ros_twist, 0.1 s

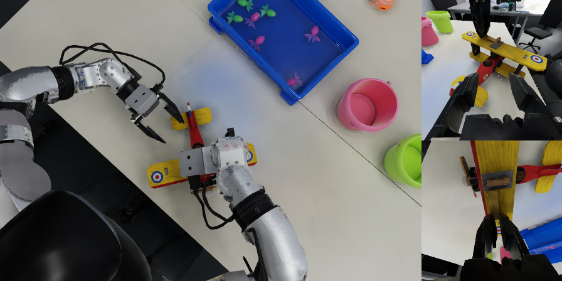R 258 -59 112, -1 -3 -100, 65 76 -3, 14. L 234 76 96, -3 -94 -34, -100 2 1, 49. Camera 192 -68 905, 10 8 -99, 65 -76 0

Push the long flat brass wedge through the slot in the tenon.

right_twist: {linear: {x: 0.000, y: -0.002, z: -0.004}, angular: {x: -0.01, y: 0.00, z: 0.04}}
right_gripper: {position: 0.000}
left_twist: {linear: {x: 0.000, y: 0.000, z: 0.000}, angular: {x: 0.00, y: 0.00, z: 0.00}}
left_gripper: {position: 0.050}
